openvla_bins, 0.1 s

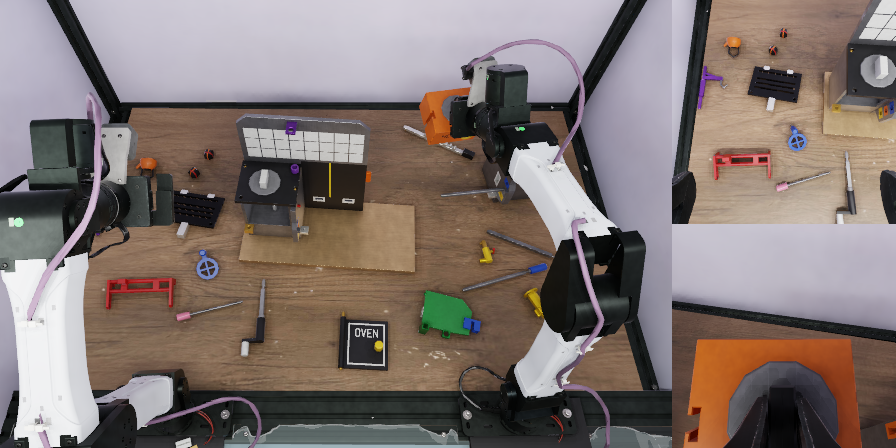R 236 -224 979, -16 -43 89, 98 -15 11, 12. L -290 -41 738, 0 -15 99, 100 -1 0, 96. Camera 979, 1 -51 -86

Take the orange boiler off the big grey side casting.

123 133 137 129 128 128 0 128 128 128 128 128 128 254
